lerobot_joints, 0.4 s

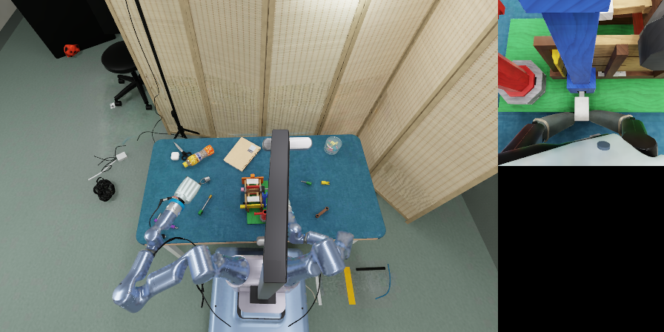R joints 24 -117 39 -96 147 -55 106, 379 -66 23, -4 49 -87, 100 3 -3, 14, tips -6 78 131, -4 117 138, -12 86 85, -30 86 81, -49 91 78. L joints 24 -68 -85 -121 13 -12 121, 351 317 270, 33 5 -94, 82 -51 26, 23, tips -8 71 134, -6 119 141, 5 86 85, 23 87 81, 41 93 78. Camera -154 43 1403, 49 1 -87, -1 -100 -1
{"right_j1.pos": 23.6, "right_j2.pos": -116.8, "right_j3.pos": 38.9, "right_j4.pos": -95.6, "right_j5.pos": 146.9, "right_j6.pos": -55.1, "right_j7.pos": 105.7, "right_grip.pos": 14, "right_thumb_x.pos": -6.1, "right_thumb_y.pos": 77.7, "right_thumb_z.pos": 131.2, "right_index_x.pos": -4.0, "right_index_y.pos": 116.5, "right_index_z.pos": 138.4, "right_middle_x.pos": -12.2, "right_middle_y.pos": 85.8, "right_middle_z.pos": 85.3, "right_ring_x.pos": -30.0, "right_ring_y.pos": 85.6, "right_ring_z.pos": 80.6, "right_little_x.pos": -49.2, "right_little_y.pos": 90.8, "right_little_z.pos": 78.0, "left_j1.pos": 24.1, "left_j2.pos": -67.9, "left_j3.pos": -84.5, "left_j4.pos": -121.1, "left_j5.pos": 13.4, "left_j6.pos": -11.8, "left_j7.pos": 121.3, "left_grip.pos": 23, "left_thumb_x.pos": -7.9, "left_thumb_y.pos": 71.3, "left_thumb_z.pos": 133.9, "left_index_x.pos": -6.0, "left_index_y.pos": 119.2, "left_index_z.pos": 140.9, "left_middle_x.pos": 4.6, "left_middle_y.pos": 85.7, "left_middle_z.pos": 85.3, "left_ring_x.pos": 22.6, "left_ring_y.pos": 86.9, "left_ring_z.pos": 81.1, "left_little_x.pos": 41.1, "left_little_y.pos": 93.4, "left_little_z.pos": 78.4}

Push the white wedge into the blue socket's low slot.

{"right_j1.pos": 27.3, "right_j2.pos": -115.9, "right_j3.pos": 36.6, "right_j4.pos": -95.0, "right_j5.pos": 147.6, "right_j6.pos": -58.0, "right_j7.pos": 109.5, "right_grip.pos": 0, "right_thumb_x.pos": -6.1, "right_thumb_y.pos": 77.5, "right_thumb_z.pos": 131.3, "right_index_x.pos": -4.0, "right_index_y.pos": 116.5, "right_index_z.pos": 138.4, "right_middle_x.pos": -12.2, "right_middle_y.pos": 85.8, "right_middle_z.pos": 85.3, "right_ring_x.pos": -30.1, "right_ring_y.pos": 85.5, "right_ring_z.pos": 80.8, "right_little_x.pos": -49.1, "right_little_y.pos": 90.8, "right_little_z.pos": 77.9, "left_j1.pos": 24.1, "left_j2.pos": -67.9, "left_j3.pos": -84.5, "left_j4.pos": -121.1, "left_j5.pos": 13.4, "left_j6.pos": -11.8, "left_j7.pos": 121.3, "left_grip.pos": 27, "left_thumb_x.pos": -7.9, "left_thumb_y.pos": 72.1, "left_thumb_z.pos": 133.7, "left_index_x.pos": -6.0, "left_index_y.pos": 118.5, "left_index_z.pos": 140.7, "left_middle_x.pos": 4.7, "left_middle_y.pos": 85.7, "left_middle_z.pos": 85.5, "left_ring_x.pos": 22.6, "left_ring_y.pos": 86.9, "left_ring_z.pos": 81.1, "left_little_x.pos": 41.1, "left_little_y.pos": 93.4, "left_little_z.pos": 78.4}
